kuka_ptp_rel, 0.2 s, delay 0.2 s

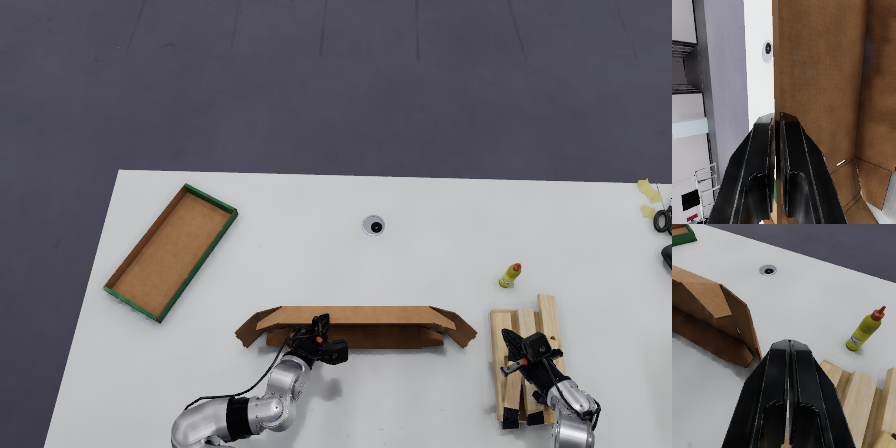R joints 7 -53 -41 -25 40 61 43, 284 -264 193, 81 38 -44, 43 -90 0, 0. L joints -43 60 -51 -51 13 65 -32, 320 75 168, 77 -35 -54, -58 0 -82, 2. Camera 42 37 1137, 45 2 -89, 1 -100 -2

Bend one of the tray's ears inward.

R: PTP_REL {A1 -3.09, A2 6.45, A3 0.34, A4 -9.64, A5 4.28, A6 8.63, A7 -8.55}
L: PTP_REL {A1 6.27, A2 -1.69, A3 -6.02, A4 4.87, A5 8.70, A6 -3.23, A7 13.14}
L: GRIP(0.0)
